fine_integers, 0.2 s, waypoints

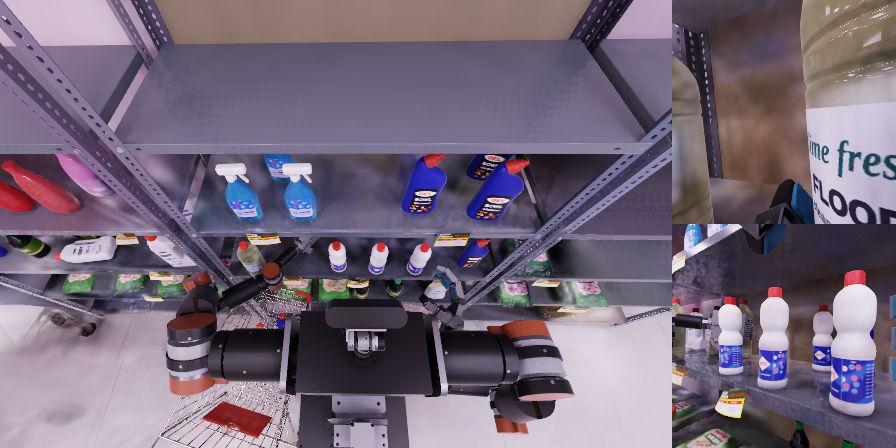R 241 -258 156, 54 84 5, -73 43 53, 121, tips -102 -40 148, -150 -182 138, -123 -202 135, -93 -218 133. L 583 244 96, 71 71 -3, 64 -63 44, 22, tips -98 70 132, -91 103 128, -63 115 123, -39 132 120. Camera -104 43 1227, 50 3 -86, 1 -100 -2
24123,-25752,15564,-3607,16141,12314,12116,-10227,-4016,14785,-14976,-18214,13768,-12272,-20217,13461,-9306,-21839,13288,58328,24371,9606,-17092,-12243,-20205,2226,-9818,6993,13242,-9129,10272,12783,-6336,11476,12338,-3856,13209,12030

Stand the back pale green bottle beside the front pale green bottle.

24108,-25753,15571,-3598,16147,12316,12102,-10221,-4002,14789,-15033,-18290,13734,-12324,-20291,13428,-9359,-21919,13255,58349,24250,10240,-17070,-12216,-20255,0,-9837,6947,13285,-9154,10311,12811,-6351,11504,12360,-3871,13239,12053
